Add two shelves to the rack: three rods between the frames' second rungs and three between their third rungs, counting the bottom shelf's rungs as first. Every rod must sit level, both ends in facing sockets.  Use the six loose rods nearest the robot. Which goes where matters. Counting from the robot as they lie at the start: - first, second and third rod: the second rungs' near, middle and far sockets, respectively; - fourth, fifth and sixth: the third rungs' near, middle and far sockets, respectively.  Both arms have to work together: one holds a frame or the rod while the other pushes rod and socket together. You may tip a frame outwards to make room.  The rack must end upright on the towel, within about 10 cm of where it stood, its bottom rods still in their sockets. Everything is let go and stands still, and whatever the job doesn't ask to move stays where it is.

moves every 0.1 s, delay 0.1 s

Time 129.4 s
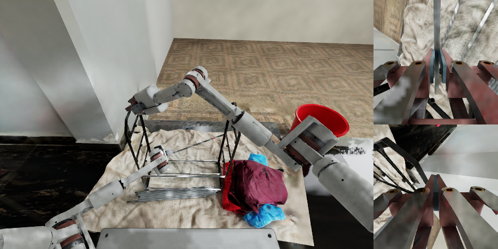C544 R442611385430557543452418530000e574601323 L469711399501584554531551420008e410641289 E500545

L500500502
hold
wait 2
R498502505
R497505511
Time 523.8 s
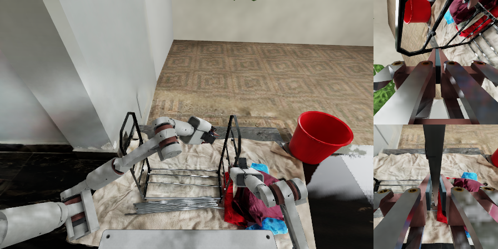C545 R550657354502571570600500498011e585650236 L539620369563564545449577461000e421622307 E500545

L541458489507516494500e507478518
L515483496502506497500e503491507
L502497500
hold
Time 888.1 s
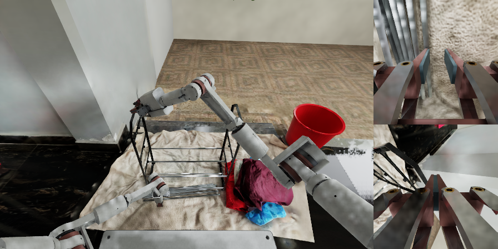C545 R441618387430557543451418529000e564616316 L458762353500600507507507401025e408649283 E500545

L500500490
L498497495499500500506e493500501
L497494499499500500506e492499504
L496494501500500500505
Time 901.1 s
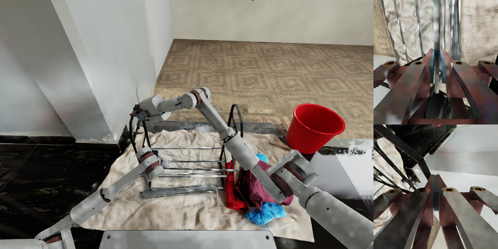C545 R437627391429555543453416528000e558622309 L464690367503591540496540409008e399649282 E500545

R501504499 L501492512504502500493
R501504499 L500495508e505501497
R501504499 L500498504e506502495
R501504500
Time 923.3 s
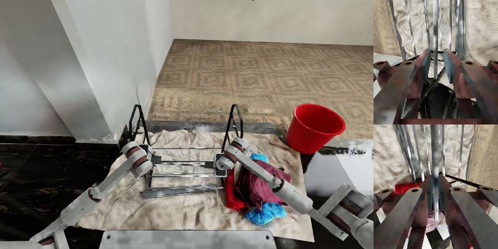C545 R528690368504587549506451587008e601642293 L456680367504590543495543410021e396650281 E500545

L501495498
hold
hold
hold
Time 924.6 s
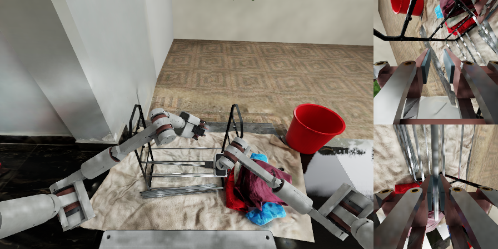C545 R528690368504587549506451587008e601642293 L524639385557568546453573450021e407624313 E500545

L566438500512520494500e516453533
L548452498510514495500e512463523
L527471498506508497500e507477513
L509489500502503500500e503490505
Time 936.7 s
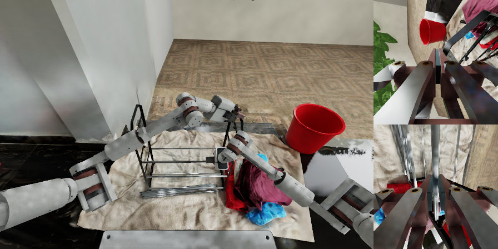C545 R529690374501587549498451587008e603640296 L552627389573556540451583473000e422617317 E500545

L499504499
L499504500
L499504500
L499504499
L499504500
L498504500
L499504499
L499504500
L499504500
L499504500
L499504499
L498504499
R501500499 L498504500
R500500498500501500500 L499504500
L499504499
L499504500
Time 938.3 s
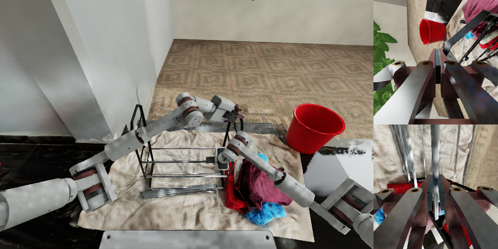C545 R529690374501587549499451587008e603640296 L552627389573556540451583474000e422617317 E500545

L499504500
L499504500
L499504500
L498504499
L498504499
L499504500
L499504500
L499504500
L499504499
L499504499
L499504500
L499504500
R502500500 L499504500
R503500500 L499504500
R503500500 L498504499
R502500500 L498504500
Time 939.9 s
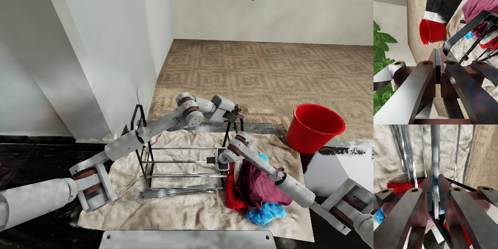C545 R530690374502587549499451587008e604640295 L552627389573556540451583473000e422617317 E500545

L499504500
L499504499
L499504500
L499504500
L499504499
L499504499
L499504500
L498504500
L499504500
L499504500
L499504499
L499504499
L499504500
R501500500 L498504500
R502500500 L498504499
R502500500 L499504500
R502500499 L499504500
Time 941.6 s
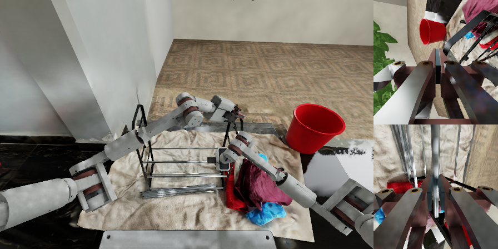C545 R530690374502587549499451587008e604640295 L552627389573556540451583473000e422617317 E500545

L499504500
L499504500
L499504499
L499504499
L499504500
L498504500
L499504500
L499504500
L499504499
L498504499
L498504500
L499504500
L499504500
R499501500 L499504500
R497501500 L499504499
R497500500 L499504499
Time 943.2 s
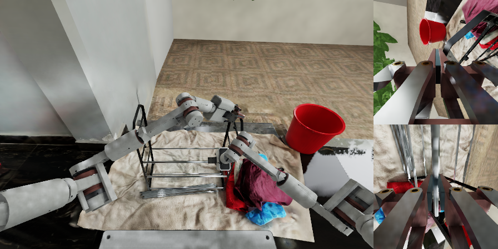C545 R530689374501587549499451587008e605640295 L552627389573556540451583473000e422617317 E500545

R497500501 L499504500
R498500501 L499504500
L499504500
L498504500
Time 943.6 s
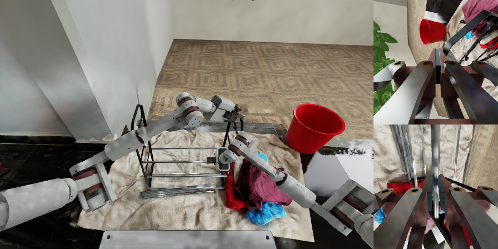C545 R530690374501587549499451587008e604640295 L552627389573556540451583473000e422617317 E500545

L498504499
L499504499
L499504500
L499504500
L499504500
L499504500
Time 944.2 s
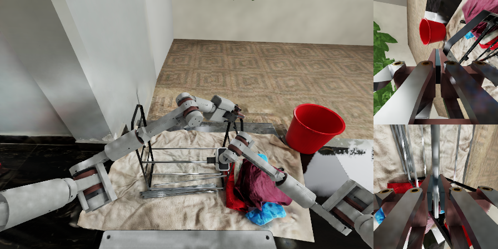C545 R529690374501587549499451587008e604640295 L552627389573556540451583473000e422617317 E500545

L499504500
L499504500
L498504499
L498504499
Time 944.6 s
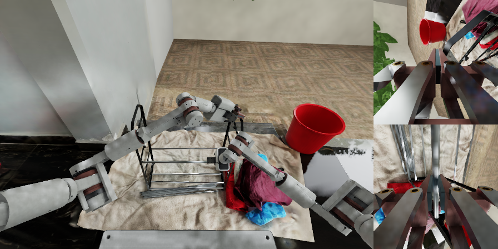C545 R529690374501587549499451587008e604640295 L552627389573556540451583473000e422617317 E500545

L499504500
L499504500
L499504500
L499504500
R501500500 L499504499
L498505499
R501500500 L499504500
L499504500
L499504500
L499504500
L499504499
L498504499
L499504500
L499504500
L499504500
L498504500
L498504500
L499504499
L499504499
L499504500
R501500500 L499504500
R501500500 L499504499
L499504500
L499504500
L499504499
L499504500
L498504500
L498504499
L499504499
L499504500
L499504500
L499504500
L499504500
L499504499
L499504499
R501500500500500500514 L498504500
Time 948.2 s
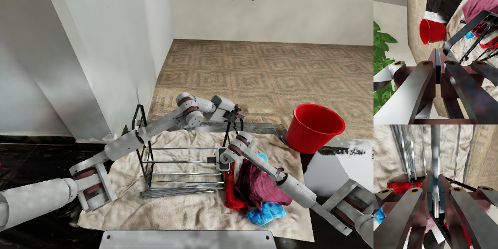C545 R530690374501587549499451587008e604640295 L552627389573556540451583473000e422617317 E500545

R500500500500500500512 L499504500
R500500500500501500509 L499504499
L499504500
L499504500
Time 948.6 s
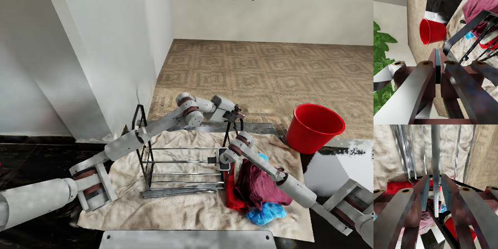C545 R530690374502587549499451587019e604640295 L552627389573556540451583473000e422617317 E500545

L499504500
L499504499
L498504499
L498504500
L499504500
L499504500
L499504500
L499504499
L499504499
L499504500
L498504500
L498504500
L499504500
L499504499
L499504499
L499504500
R500495497 L499503500
R500490494 L500501500
R500488494 L501500501
R500488494 L501500501
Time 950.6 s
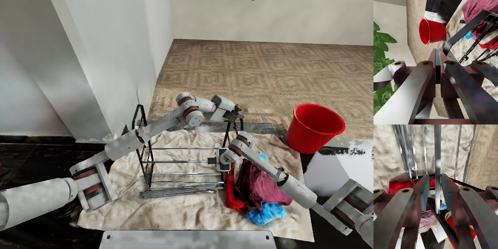C545 R530687371502587549499451587020e604640295 L552627389572556540451583473000e423617317 E500545

R500492496 L500500500
R500491496 L500499500
R500489494 L501498501
R499487494 L501497501
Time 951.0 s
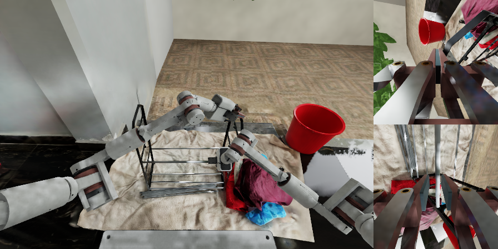C545 R530683369502587549499451587020e604639296 L552627389572557540450582473000e423616318 E500545

R499488494 L501497501
R499492496 L501498501
R500497499 L500495500
L499491500
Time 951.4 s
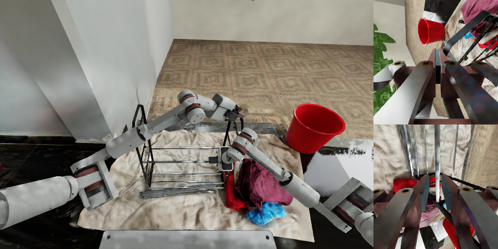C545 R530680367502587549499451587020e604639296 L552627389571558540449581472000e423615318 E500545

L499490500
L500490500
L500491500
L500494500
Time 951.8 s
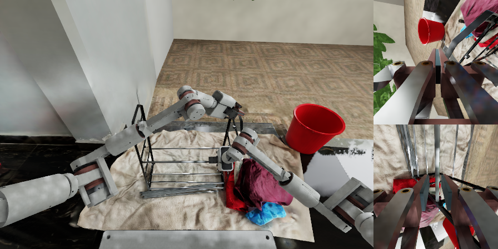C545 R530680367502587549499451587020e604639296 L551623389571558540449581473000e424613319 E500545

L498497499
L496497498
L495497499
L495497499
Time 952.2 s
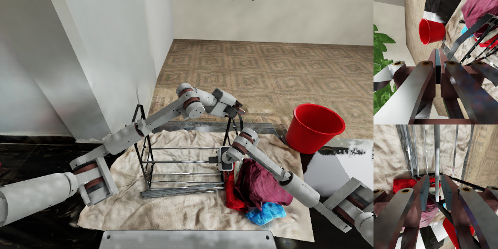C545 R530680367502587549499451587020e604639296 L550622389571558540449581473000e423613320 E500545

L496498499
L497498499
L497498499
L496498499
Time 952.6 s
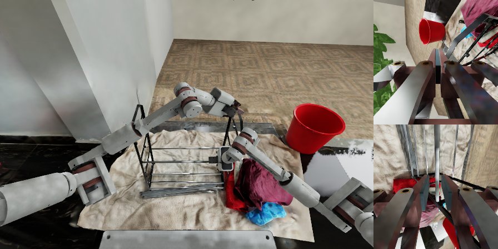C545 R530680367502587549499451587020e604639296 L549621388571558540449581473000e422613320 E500545

L496498500
L497498500
L497498499
L497498499
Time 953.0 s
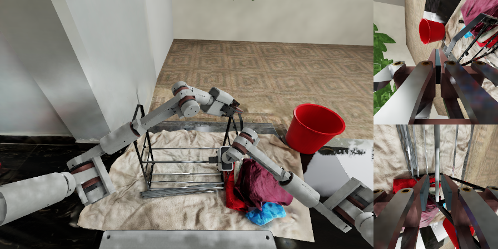C545 R530680367502587549499451587020e604639296 L548620388571558540449581473000e421613320 E500545

L497498499
L497498499
L497498499
L497498500
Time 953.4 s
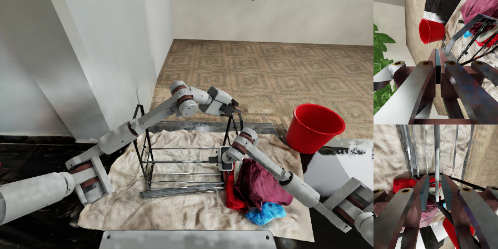C545 R530680367502587549499451587020e604639296 L546619387571558540449581473000e420613320 E500545

hold
hold
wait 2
L493509499499499501500e495505498
L474531497495494503500e484515493
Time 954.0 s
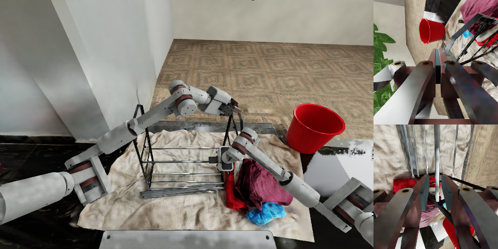C545 R530680367502587549499451587020e604639296 L545619387571558540449581472000e417616319 E500545

L448559494489488506500e470526486
L424581486486484510500e457535478
L406593474484480512500e447539469
L394597461483478513500e441539462
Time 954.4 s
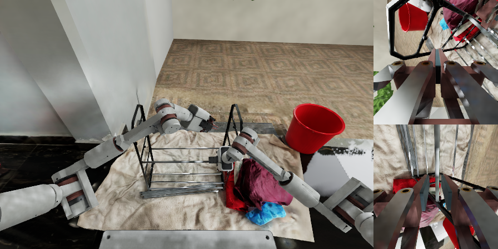C545 R530680367502587549499451587020e604639296 L515650382552574542450566445000e402627310 E500545

L389592450483477514500e438535456
L390580443485476513500e440528453
L399563440488478512500e444521454
L413547443490482511500e453513459
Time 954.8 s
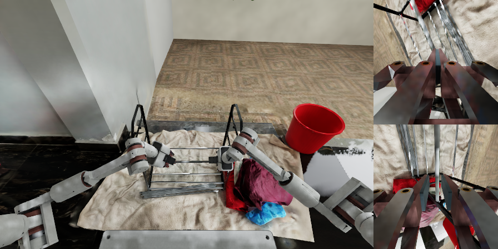C545 R530680367502587549499451587020e604639296 L468683360522590537465543417000e379639294 E500545

L434531455493486509500e465507469
L461517472496492505500e480503481
L487507489499497502500e492501492
L498502498
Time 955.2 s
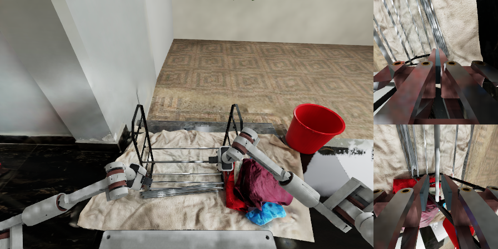C545 R530680367502587549499451587020e604639296 L450692347509594533474534410000e367641284 E500545

hold
hold
hold
L501504501e500500500
L504513504499498500500e504501501
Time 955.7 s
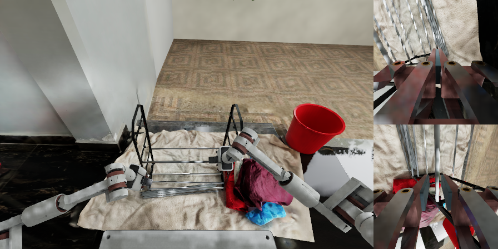C545 R530680367502587549499451587020e604639296 L450692347509594533474534410000e368642284 E500545

L507525507497496500500e510502503
L510537510496495500500e514503504
L511546513496494500500e518504505
L510553513495492501500e521504506
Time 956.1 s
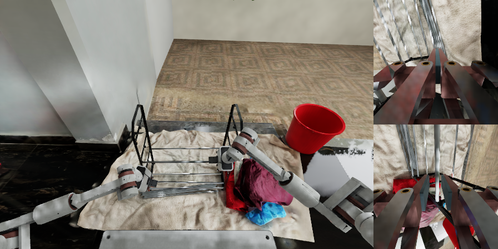C545 R530680367502587549499451587020e604639296 L454707351507595529480530407000e373643286 E500545

L508557512494491501500e524503507
L506559511495490501500e524503507
L503558509495490501500e524502507
L500555507495491501500e523501506
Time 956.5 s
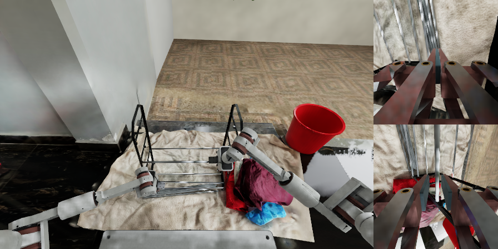C545 R530680367502587549499451587020e604639296 L456732356502598522494522403000e383644288 E500545

L497550505496491501500e522501506
L496543502497491501500e520500505
L495535500497493501500e517500504
L495526500497495501500e513500503
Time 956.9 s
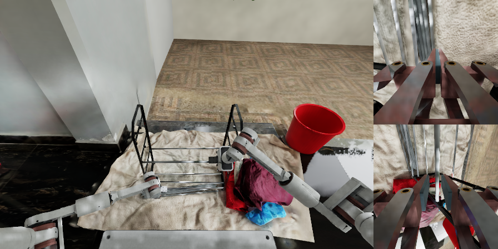C545 R530679367502587549499451587020e604639296 L455751357499599517506517402000e390644290 E500545

L497515500499497500500e508500502
L500505500e502500501
hold
hold
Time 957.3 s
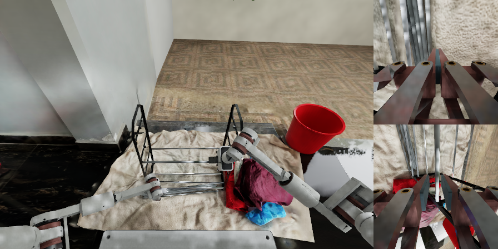C545 R530679367502587549499451587020e604639297 L455755357498599516508516402000e393644291 E500545

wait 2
R493498502500498501500e498499502
R476491510501491502500e493495508
R454482519502483504500e485490517
R435471525503477506500e478484524
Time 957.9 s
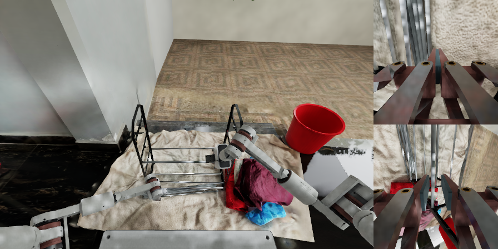C545 R520676371492587550488450586020e600636301 L455755357498599516508516402000e393644291 E500545

R420459527505473507500e472479528
R410448526508471508500e468474530
R407438523511470509500e467471530
R409431519512471510500e467469528
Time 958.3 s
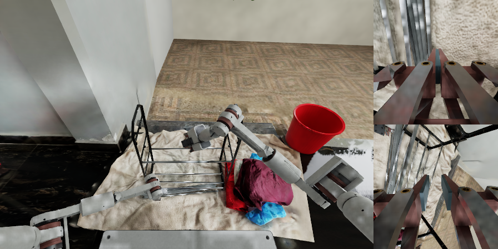C545 R483655382460578549460438567020e589626312 L455755357498599516508516402000e393644291 E500545

R415428514513473510500e468468525
R425430509514477509500e471469520
R439439504513482508500e475473516
R455453501510487506500e481480511
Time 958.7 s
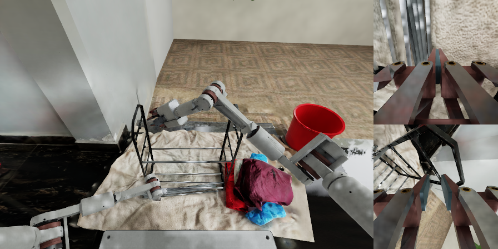C545 R450626386434561544451421536020e578615320 L455755357498599516508516402000e393644291 E500545

R475472501506493503500e488488506
R491489500502498501500e495495502
R498498500
hold
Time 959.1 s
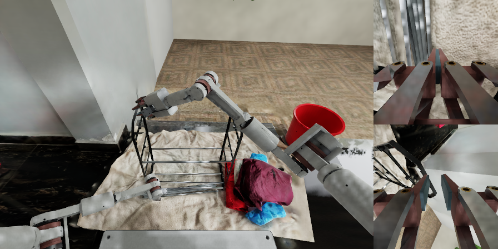C545 R444618386430557543451418529020e574611322 L455755357498599516508516402000e393644291 E500545

hold
hold
R500500500500500500481 L500500501499499500520
R500500500500500500481 L500501501499499500520
R500500500500500500490e489513489 L500507502498500500517e515506491
